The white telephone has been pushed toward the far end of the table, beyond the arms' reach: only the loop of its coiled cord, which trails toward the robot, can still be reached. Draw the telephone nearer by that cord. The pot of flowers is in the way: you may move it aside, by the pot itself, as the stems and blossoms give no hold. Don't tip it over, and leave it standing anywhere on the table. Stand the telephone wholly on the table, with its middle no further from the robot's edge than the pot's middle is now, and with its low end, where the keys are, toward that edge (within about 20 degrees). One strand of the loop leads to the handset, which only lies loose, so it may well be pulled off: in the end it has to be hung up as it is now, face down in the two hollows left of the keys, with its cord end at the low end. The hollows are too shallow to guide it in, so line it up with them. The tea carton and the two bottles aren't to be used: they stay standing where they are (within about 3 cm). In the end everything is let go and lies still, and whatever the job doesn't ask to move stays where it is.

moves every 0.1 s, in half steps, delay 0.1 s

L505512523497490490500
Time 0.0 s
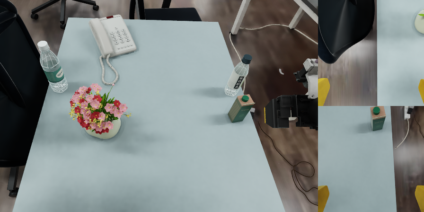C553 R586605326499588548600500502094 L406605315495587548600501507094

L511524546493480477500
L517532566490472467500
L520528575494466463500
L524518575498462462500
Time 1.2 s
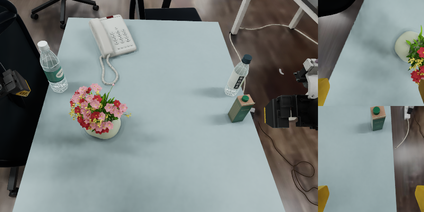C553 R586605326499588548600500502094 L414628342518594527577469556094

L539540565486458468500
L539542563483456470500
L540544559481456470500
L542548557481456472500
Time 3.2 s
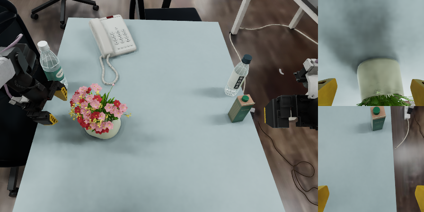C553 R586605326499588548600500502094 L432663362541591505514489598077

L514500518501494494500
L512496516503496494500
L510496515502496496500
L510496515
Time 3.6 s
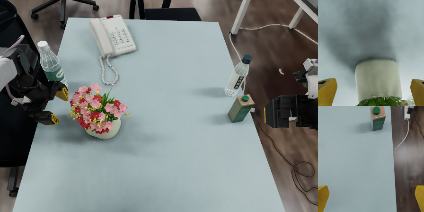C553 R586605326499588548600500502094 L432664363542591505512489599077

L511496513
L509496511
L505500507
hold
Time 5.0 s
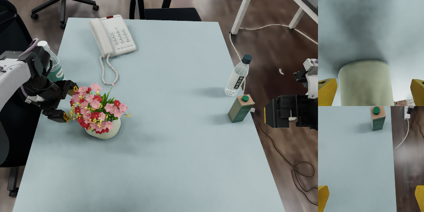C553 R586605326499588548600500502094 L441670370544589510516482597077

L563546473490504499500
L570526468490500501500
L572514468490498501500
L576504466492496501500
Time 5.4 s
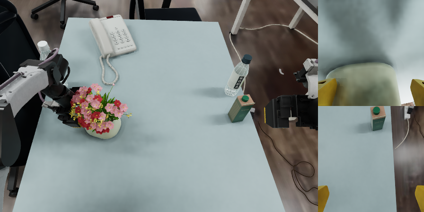C553 R586605326499588548600500502094 L452676368544589506519484597077

L580498467494496501500
L566490469496496502500
L565482473
L567476476500494502500
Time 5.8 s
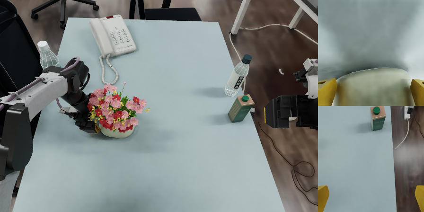C553 R586605326499588548600500502094 L466679365545589503520487597077

L559474477502494504500
L563472475
L567472476
L557470478
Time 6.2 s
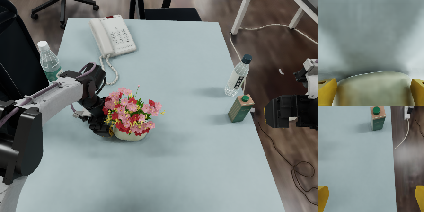C553 R586605326499588548600500502094 L478680362544590503519487597077

L563470479
L567470481
L558470487
L568468490
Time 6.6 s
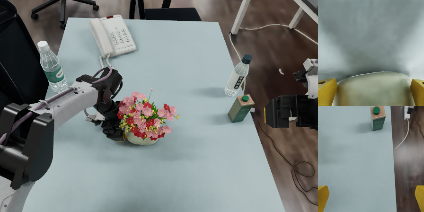C553 R586605326499588548600500502094 L490680358543590502519489597077

L573472494506496501500
L563478497504496500500
L559492493
L548506489498496504500
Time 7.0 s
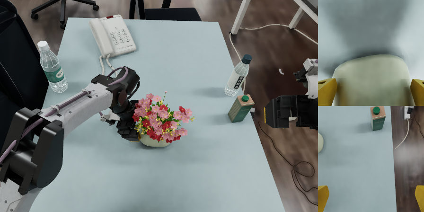C553 R586605326499588548600500502094 L502675357546589505519485597077

L540510488497496506500
L533510490497496506500
L519510490497496506500
L515510492497496506500
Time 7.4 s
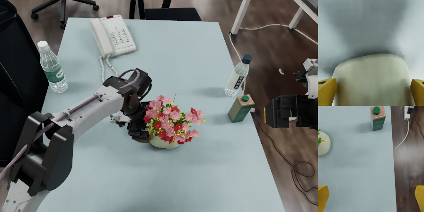C553 R586605326499588548600500502094 L509675356546589505519485597077

L511508493499496506500
L513508495499498506500
L513508493
L515508494
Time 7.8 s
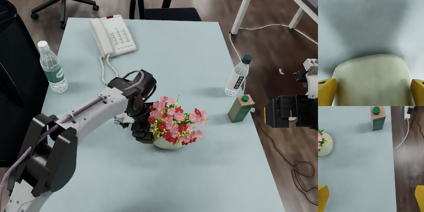C553 R586605326499588548600500502094 L512675356545589505518485597077

L513508491
L511508493
L505508494
L498508496
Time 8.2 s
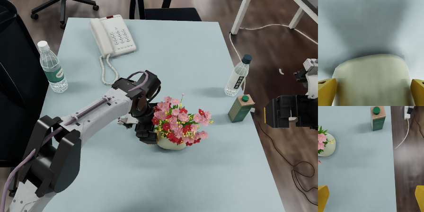C553 R586605326499588547600500502094 L515675355545589505518485597077

L494508495
L494508495
L494508495
L494508495
L494508497
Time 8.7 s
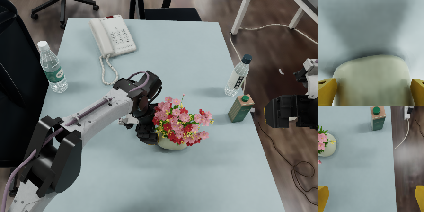C553 R586605326499588547600500502094 L514676355544590505518486597077

L496506498
L496506498
L498504498
L498504498
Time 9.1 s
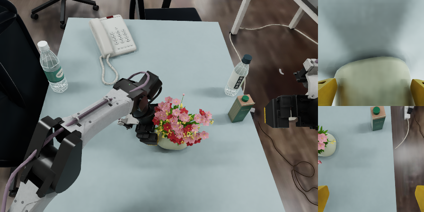C553 R586605326499588547600500502094 L514676355543590505518486597077

L498504498
L498504498
hold
L498504498
L498504498
L498504498
L498504498
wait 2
L473488505
L447474510
L451468508
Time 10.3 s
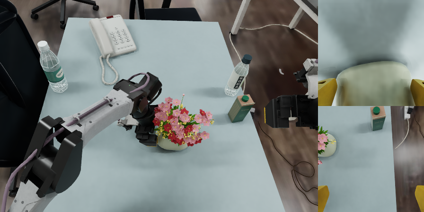C553 R586605326499588547600500502094 L512679353541591502518489598077

L446444528513506495500
L451418545523510493500
L457414556537520496500
L462416564546526499500
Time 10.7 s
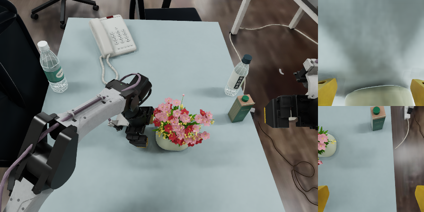C553 R586605326499588547600500502094 L503680356539592502521489597077

L468422569552532502500
L468428569554534504500
L464430570556532506500
L460428572555532508500
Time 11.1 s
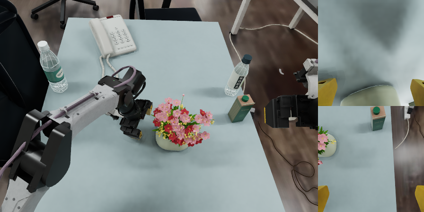C553 R586605326499588547600500502094 L500679364540591514536471589077

L458424572555532512500
L456422571556532517500
L454422571556530519500
L452424569556530521500
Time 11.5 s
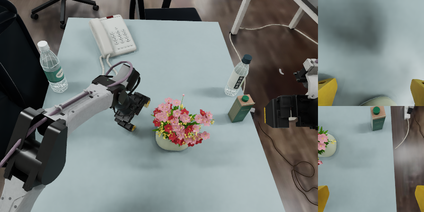C553 R586605326499588547600500502094 L496678373538589527551456574077

L450422569556528521500
L446422568556528523500
L444424566553526526500
L442424564553526530500
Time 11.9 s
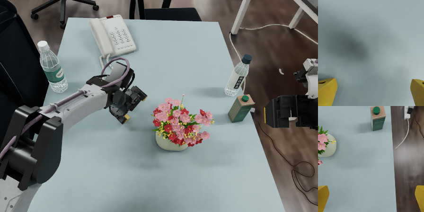C553 R586605326499588547600500502094 L490677381535584541564447555077

L442422564553524532500
L441420562551524532500
L437418559550522534500
L435418559550522536500
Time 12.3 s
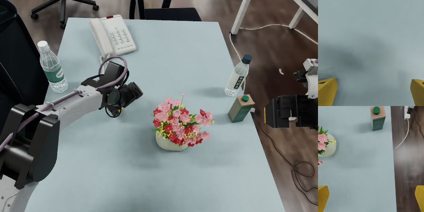C553 R586605326499588547600500502094 L484677389529579553577448535077

L433418557550520538500
L435416555548518540500
L434412553548518542500
L434406553548516542500
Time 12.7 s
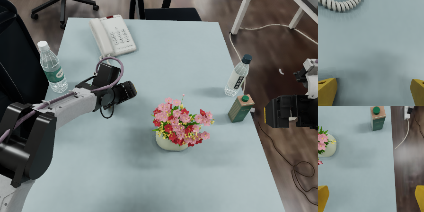C553 R586605326499588547600500502094 L477677395523573564589457518077

L430406548547516544489
L428406546545512545489
L431404542541510545482
L437404539538508541487
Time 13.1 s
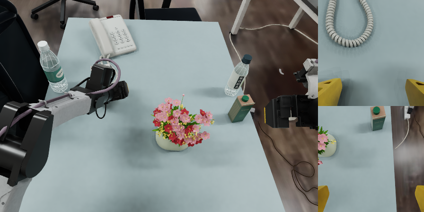C553 R586605326499588547600500502094 L468675400515565574596474504060

L444404534534506534493
L457408527527504525500
L461410524526502521487
L465406524526502517487
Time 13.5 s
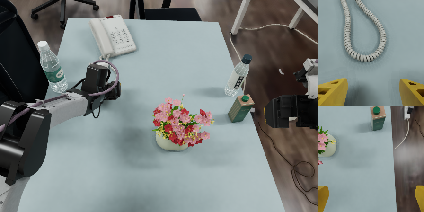C553 R586605326499588547600500502094 L464675403510561579599487498047

L465408524526502517493
L463408524526500515500
L461406526526500515500
L461408524524500515500
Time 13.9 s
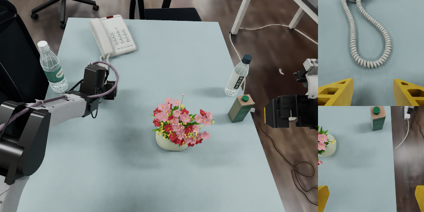C553 R586605326499588547600500502094 L461674404507557582600494495041

L467410520523500513500
L474412517519498508500
L480412516518498504500
L482410516518498502500
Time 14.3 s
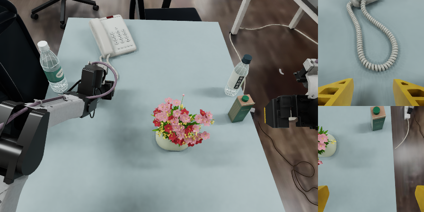C553 R586605326499588547600500502094 L459674405506556583600499494041

L482412516518496502500
L482412516518496502500
L484418514516496500500
L489438511512498499500
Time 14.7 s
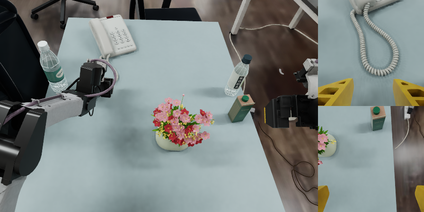C553 R586605326499588547600500502094 L458666406505552586600500495041

L495468506506500499500
L500496502
L502508502
L502508500
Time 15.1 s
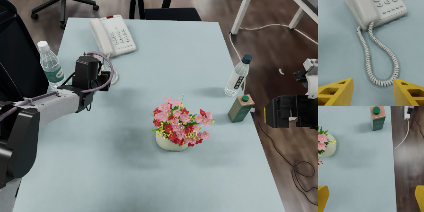C553 R586605326499588547600500502094 L457662408504549587600500495041

L502508500
L504506500
L502508500
L502508500
L502506500
L502506500
L502506502
L502506502
L500506502
L500506502
L500506502
L500506502
L500506502
L502504500
L499522524494494501500
L495538548488490501500
L491552561484486500500
L485562563484482498500
L483542540490484499500
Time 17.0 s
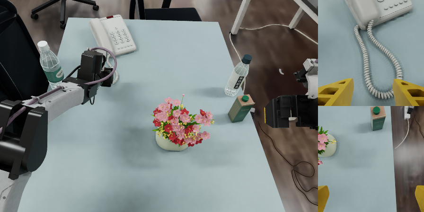C553 R586605326499588547600500502094 L457668416501556583600501498041

L486534535494486499500
L488530531494486499500
L491522527498488498500
L488536517498490500500
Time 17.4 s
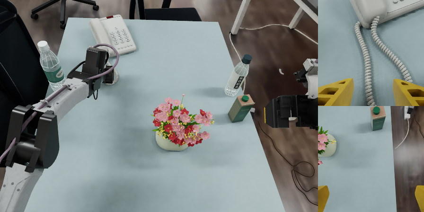C553 R586605326499588547600500502094 L457672422498558581600500502041

L489542509498492500500
L489536505498494500500
L490536501498494502500
L492528501498494500500
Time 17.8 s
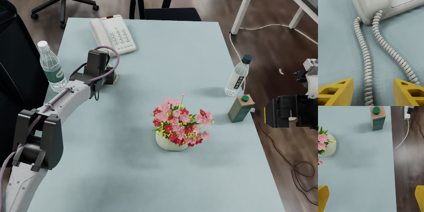C553 R586605326499588547600500502094 L456677423498559581600500503041

L494524501
L494526501
L494528501
L494530501
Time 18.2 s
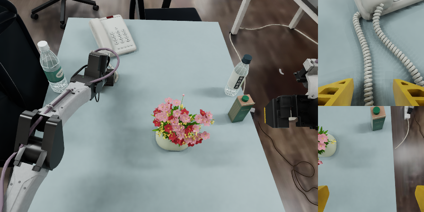C553 R586605326499588547600500502094 L456679424498559581600500503041

L492526499
L492520499
L492516499
L492518497
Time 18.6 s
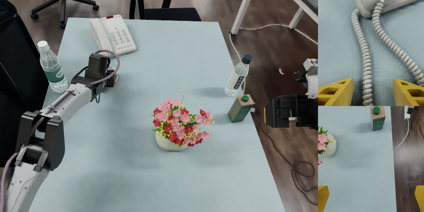C553 R586605326499588547600500502094 L456680424498559581600500503041

L492518497
L492518497
L492516497
L494514497
L496510498
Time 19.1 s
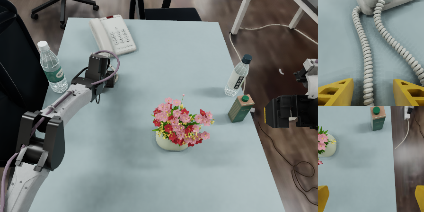C553 R586605326499588547600500502094 L455681424497559581600500504041

L496510498
L498510498
L500510498
L500508498
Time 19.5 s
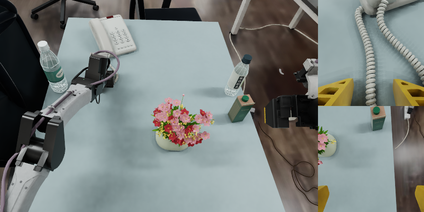C553 R586605326499588547600500502094 L455681424496559581600500506041

L500508498
L500508496
L500508496
L500508496
L500508496
L500508496
L500508496
L500508496
L500508496
